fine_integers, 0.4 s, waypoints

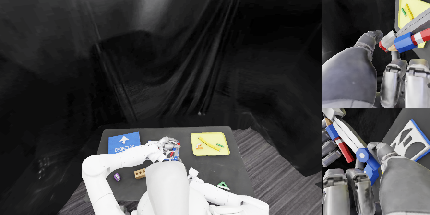R 402 -71 184, 100 -3 9, 0 -95 -30, 21, tips -43 -82 197, -42 -110 197, -22 -77 99, -3 -78 93, 16 -85 82. L 458 -94 256, -11 -89 -43, 81 17 -57, 30, tips -50 72 198, -49 110 196, -28 75 100, -8 77 94, 9 86 86. Camera -46 25 1231, 66 -2 -75, -7 -100 -3
40219,-7095,18408,-19693,3318,-21596,2092,-4309,-8191,19667,-4219,-10997,19678,-2230,-7704,9856,-271,-7818,9325,1594,-8508,8247,45751,-9379,25605,11532,20705,-13805,3032,-4990,7186,19769,-4891,11029,19606,-2753,7481,9989,-779,7670,9395,939,8595,8613

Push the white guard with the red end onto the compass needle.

40207,-7097,18406,-19674,3322,-21626,0,-4336,-8153,19685,-4213,-10982,19672,-2230,-7705,9856,-271,-7818,9325,1593,-8509,8246,46035,-7004,26758,11551,20707,-13839,5809,-5533,6092,19998,-5443,12496,19890,-2753,7481,9988,-771,7657,9410,939,8596,8613
